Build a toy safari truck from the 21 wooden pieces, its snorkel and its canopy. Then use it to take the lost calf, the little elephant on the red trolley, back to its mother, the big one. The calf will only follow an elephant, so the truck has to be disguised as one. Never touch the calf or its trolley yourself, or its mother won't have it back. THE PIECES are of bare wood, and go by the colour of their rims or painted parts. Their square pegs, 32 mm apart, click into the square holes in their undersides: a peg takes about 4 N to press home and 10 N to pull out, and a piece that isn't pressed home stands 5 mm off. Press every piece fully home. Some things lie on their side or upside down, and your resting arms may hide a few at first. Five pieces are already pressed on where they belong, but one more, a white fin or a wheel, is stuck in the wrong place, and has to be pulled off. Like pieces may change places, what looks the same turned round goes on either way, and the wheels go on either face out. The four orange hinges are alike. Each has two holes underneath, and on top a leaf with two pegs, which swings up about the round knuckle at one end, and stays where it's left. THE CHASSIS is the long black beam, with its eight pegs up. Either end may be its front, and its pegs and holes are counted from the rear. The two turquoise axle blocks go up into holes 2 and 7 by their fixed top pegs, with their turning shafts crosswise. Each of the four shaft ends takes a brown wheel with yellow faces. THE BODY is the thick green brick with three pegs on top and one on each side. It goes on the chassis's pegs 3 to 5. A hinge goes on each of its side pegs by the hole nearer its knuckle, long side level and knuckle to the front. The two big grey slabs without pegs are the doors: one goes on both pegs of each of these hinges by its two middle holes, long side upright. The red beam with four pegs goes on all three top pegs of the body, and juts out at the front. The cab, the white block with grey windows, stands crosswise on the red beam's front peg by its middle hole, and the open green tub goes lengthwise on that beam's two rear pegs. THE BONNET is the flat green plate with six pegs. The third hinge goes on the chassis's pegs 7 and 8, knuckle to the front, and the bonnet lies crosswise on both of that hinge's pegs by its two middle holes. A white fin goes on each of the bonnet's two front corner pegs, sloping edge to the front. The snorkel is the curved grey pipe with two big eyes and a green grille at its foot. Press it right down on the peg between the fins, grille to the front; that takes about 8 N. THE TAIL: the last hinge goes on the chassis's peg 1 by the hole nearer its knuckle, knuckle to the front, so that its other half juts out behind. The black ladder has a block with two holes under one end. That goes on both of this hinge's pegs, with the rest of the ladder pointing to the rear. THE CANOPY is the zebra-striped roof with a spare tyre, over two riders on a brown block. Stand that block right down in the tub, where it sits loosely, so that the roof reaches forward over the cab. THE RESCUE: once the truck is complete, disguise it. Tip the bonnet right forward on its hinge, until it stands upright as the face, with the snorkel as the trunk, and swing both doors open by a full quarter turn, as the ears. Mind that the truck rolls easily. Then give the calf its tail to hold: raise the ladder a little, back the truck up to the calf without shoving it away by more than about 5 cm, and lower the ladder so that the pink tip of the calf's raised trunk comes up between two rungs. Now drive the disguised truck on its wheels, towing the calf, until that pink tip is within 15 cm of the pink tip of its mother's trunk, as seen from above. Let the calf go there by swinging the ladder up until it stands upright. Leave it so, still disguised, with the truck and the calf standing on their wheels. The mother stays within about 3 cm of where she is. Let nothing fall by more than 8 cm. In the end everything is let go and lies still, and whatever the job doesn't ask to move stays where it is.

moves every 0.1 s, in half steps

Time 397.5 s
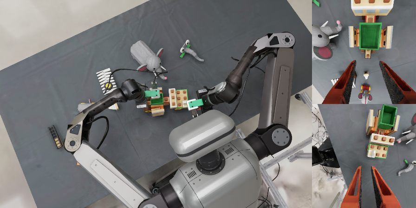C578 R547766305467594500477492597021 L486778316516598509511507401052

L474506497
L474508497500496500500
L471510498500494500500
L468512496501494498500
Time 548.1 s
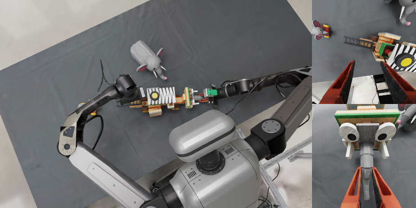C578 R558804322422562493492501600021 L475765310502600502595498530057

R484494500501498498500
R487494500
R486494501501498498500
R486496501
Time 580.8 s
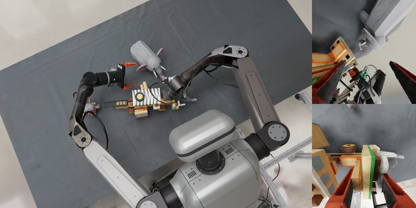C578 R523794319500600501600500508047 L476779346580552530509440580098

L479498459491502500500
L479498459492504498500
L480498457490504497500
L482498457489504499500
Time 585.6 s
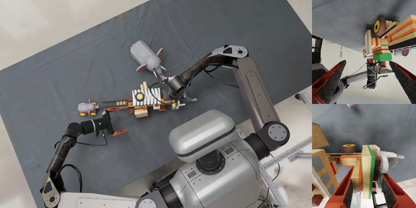C578 R523794319500600501600500508047 L463784292580552529470493595098

L522512476488506496500
L523510478490508497500
L523512478491508495500
L525514479491508495500
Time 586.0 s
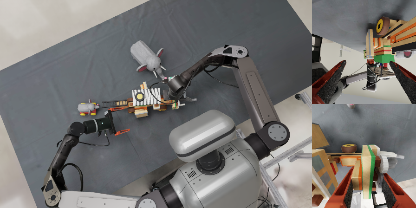C578 R523794319500600501600500508047 L466784292581552528470496595098

L523514478491508495500
L521510482491508495500
L519512481490508497500
L520512479490508497500
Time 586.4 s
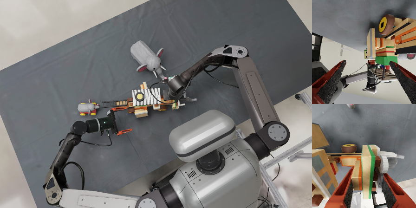C578 R523794319500600501600500508047 L468786292582551526471498596098

L519510478490508497500
L516510479491508495500
L514510478493508496500
L514510478492506498500
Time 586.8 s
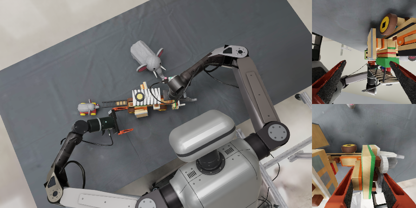C578 R523794319500600501600500508047 L470787293583551525471499596098

L514508478492508498500
L514508478494508499500
L515508476495508497500
L515510476495508497500
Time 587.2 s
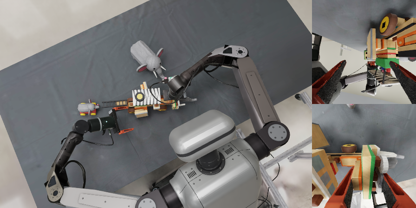C578 R523794319500600501600500508047 L470787293582551525471500596098

L514510478492508498500
L514508478492508498500
L514506478494508499500
L514508478494506499500
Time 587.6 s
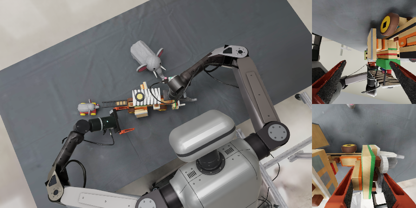C578 R523794319500600501600500508047 L471788293583551525471500596098

L514508478492506498500
L515508476493508496500
L515508476495508497500
L513508475494508499500
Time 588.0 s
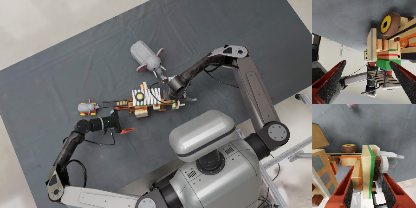C578 R523794319500600501600500508047 L472788294583551525471500596098

L511508476492508498500
L511506476492508498500
L511506476494508499500
L511504474495508497500
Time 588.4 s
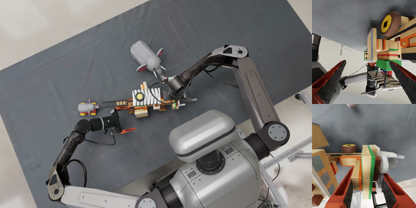C578 R523794319500600501600500508047 L472788294583551525471500596098

L509504475495508497500
L509506475492508498500
L509506475492506498500
L509506475492508498500
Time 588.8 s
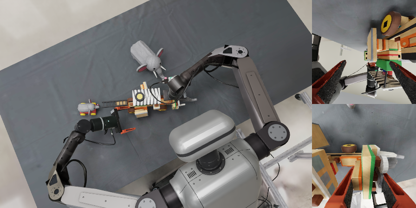C578 R523794319500600501600500508047 L472788294583551525471500596098

L509506475494508499500
L509506475494508499500
L509504475494508499500
L507506474492506498500
L507506474492506498500
L509504475495508497500
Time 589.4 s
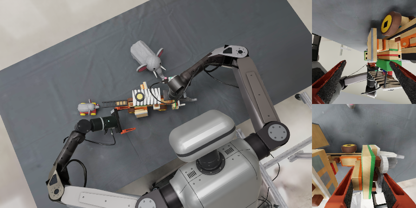C578 R523794319500600501600500508047 L472788294583551525471500596098

L517514473495508497500
L525524470496506500500
L523520469494506499500
L526516473495508497500
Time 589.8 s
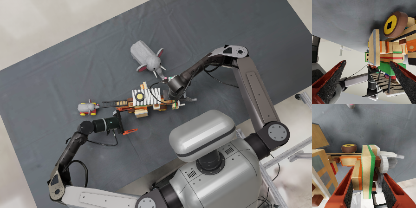C578 R523794319500600501600500508047 L474791293582550526470499596098

L528518481495508497500
L535522480494508499500
L532516479494508499500
L525508466493508496500
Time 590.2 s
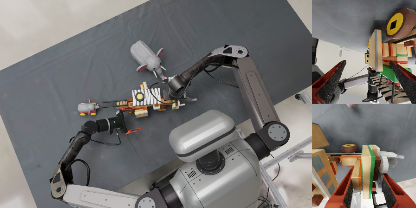C578 R523794319500600501600500508047 L478793294582551526470499596098

L520506454492508498500
L520506445494508499500
L513506455494506499500
L515506456492506498500
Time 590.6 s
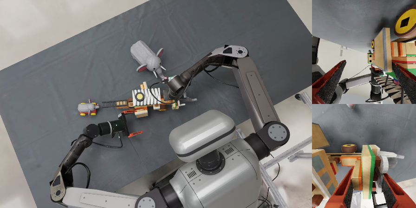C578 R523794319500600501600500508047 L480793290583550526471499596098

L521506452494508499500
L528506447492508498500
L526506452492508498500
L526506455492510498500
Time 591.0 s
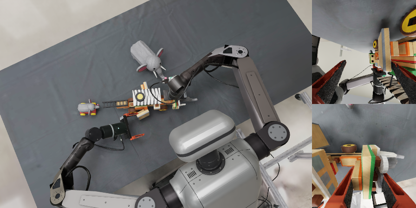C578 R523794319500600501600499508047 L483793287582550527470498595098

L533506456492510498500
L539506453492510498500
L533504456492508498500
L533504463492508498500
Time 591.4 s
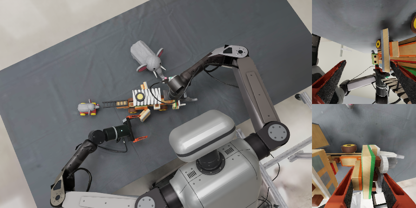C578 R523794319500600501600499508047 L486793285582551527469498595098

L534504466494510499500
L539504466495510497500
L538502468493510496500
L536502472492510498500
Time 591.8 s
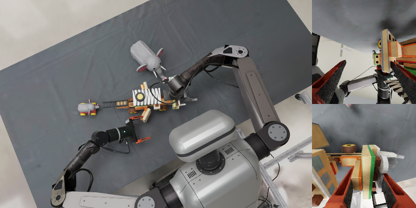C578 R523794319500600501600500508047 L490794283582551527469499595098

L534502475494510499500
L534502475495510497500
L533502477495510497500
L526502477494510499500
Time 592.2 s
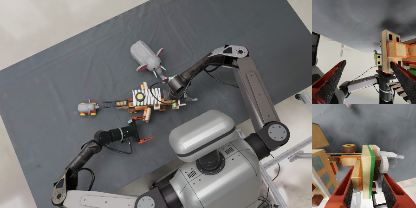C578 R523794319500600501600500508047 L493794283582551526470499595098

L526502477494508499500
L525502479495508497500
L525502479496508498500
L525502479496508500500
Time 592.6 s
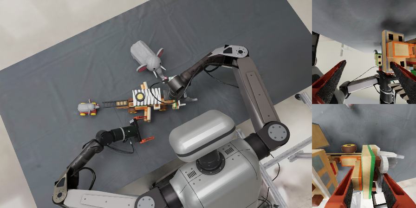C578 R523794319500600501600500508047 L495794283582551526470499595098

L520502479494508499500
L517502477495510497500
L511502476494508499500
L509502475494508499500
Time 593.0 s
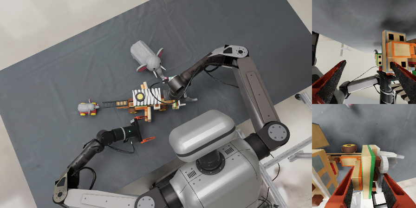C578 R523794319500600501600500508047 L496794284582550526470499595098

L506502476494508499500
L503502477494508499500
L502502476494508499500
L502502476493508501500
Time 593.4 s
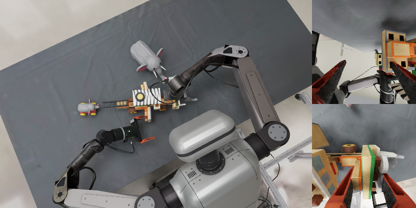C578 R523794319500600501600500508047 L495794283583550526471499596098

L502502476493508501500
L501504478495508502500
L501504478496506500500
L499504477494506499500
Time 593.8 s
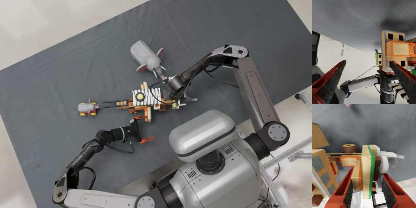C578 R523794319500600501600500508047 L495793283583550525471499596098

L499504477493506501500
L499504477493506501500
L499504477495506502500
L497506476493506501500
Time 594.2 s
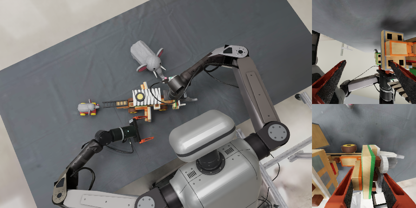C578 R523794319500600501600500508047 L494793283583549526471499596098

L497506476493508501500
L499506477493508501500
L501508478493506501500
L503508477493506501500
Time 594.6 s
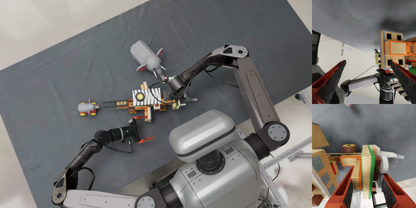C578 R523794319500600501600500508047 L494793283583549525471499596098

L503508477493506501500
L504508475493508501500
L504506475493508501500
L503508477493506501500
L503508477493506501500
L505506478494506499500
L506506476494506499500
L503508477493506501500
L503508477495506502500
L503506477495508502500
L493506476493506501500
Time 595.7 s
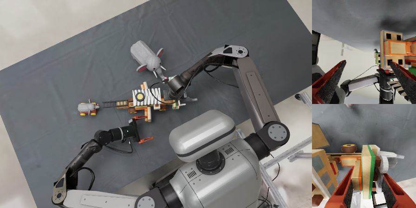C578 R523794319500600501600500509047 L493793283583549525471499596098

L480508473493506501500
L471508473493506501500
L471502473494506503500
L474496472494504503500
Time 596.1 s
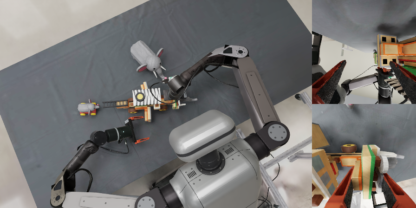C578 R523794319500600501600500509047 L489793283583550525471499596098

L474492472495504504500
L476492469494504506500
L476492469494504506500
L484496471494506503500
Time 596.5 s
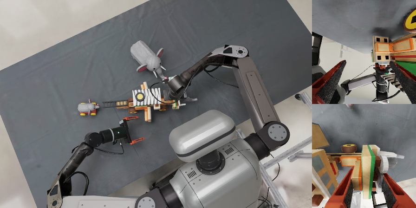C578 R523794319500600501600500509047 L483790282580553528469497595098

L486496475495506504500
L484492480494504506500
L478490481496504507500
L479490480496504507500
